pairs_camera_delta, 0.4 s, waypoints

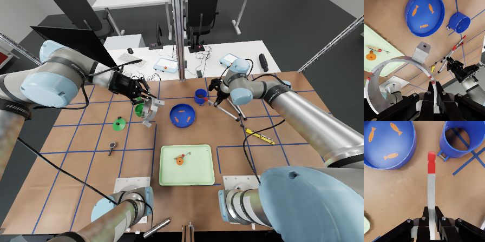R 248 -114 732, -3 41 91, 63 -70 33, 13. L -134 -109 484, 75 25 62, 36 -93 -5, 6. Camera 813, -5 -41 -91

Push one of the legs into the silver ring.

R: position x=-115 y=+36 z=-142 rotation rx=+3.4 ry=-19.2 rz=-14.1 grip=-13 | L: position x=+0 y=+0 z=+0 grip=-6
